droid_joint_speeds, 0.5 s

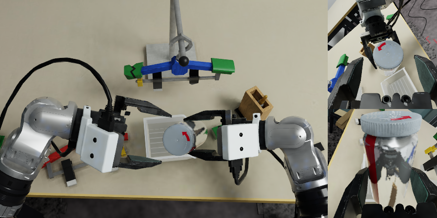R joints -30 -37 14 7 13 -10 72, 300 -49 125, 14 92 -36, 88 5 48, 53. L joints -45 44 -22 -6 -26 4 -72, 266 6 194, -3 -94 -33, -82 21 -53, 71. Camera 68 -2 670, 46 0 -89, 0 -100 0

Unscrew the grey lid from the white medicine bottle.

[0.00, 0.00, 0.00, 0.00, 0.00, 0.00, 0.00, 0.85, 0.01, -0.05, -0.06, 0.04, 0.10, -0.05, 0.06, 0.15]
